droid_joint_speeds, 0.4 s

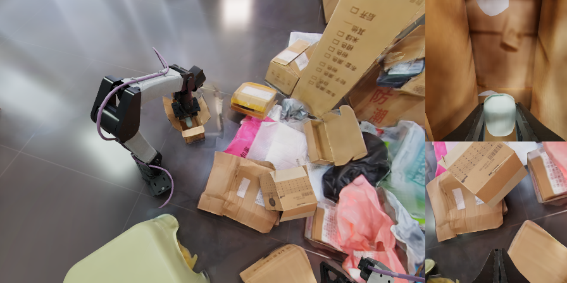R joints 4 70 80 -74 -28 -8, 251 -213 292, 36 49 -79, 39 -85 -35, 0. L joints 24 89 59 -62 -1 -53, 228 417 92, -3 0 -100, 97 -23 -3, 24. Camera 76 -18 810, 23 36 -90, 84 -54 0

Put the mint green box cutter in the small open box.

[0.00, 0.00, 0.00, 0.00, 0.00, 0.00, 1.00, 0.00, 0.05, -0.09, 0.14, -0.01, 0.00, 0.79]
